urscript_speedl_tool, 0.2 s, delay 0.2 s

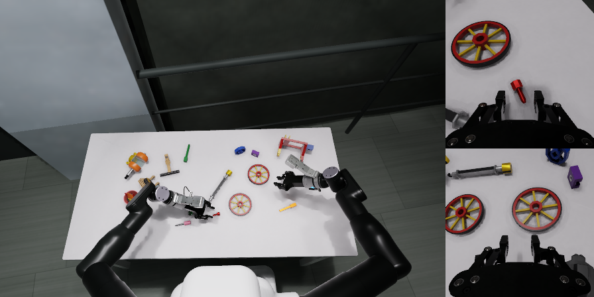R 244 1178 449, -67 70 26, 51 17 84, 28. L -57 1240 329, 78 62 -12, -21 8 -97, 33. Camera 1277, 0 89 46, 100 0 0

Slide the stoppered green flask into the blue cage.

speedl(in_tool([0.028, -0.107, 0.096, 0.10, 0.01, -0.23]), a=5) # right
rq_move(147) # right
speedl(in_tool([-0.006, 0.006, -0.020, -0.11, -0.15, 0.45]), a=5) # left
rq_move(128) # left
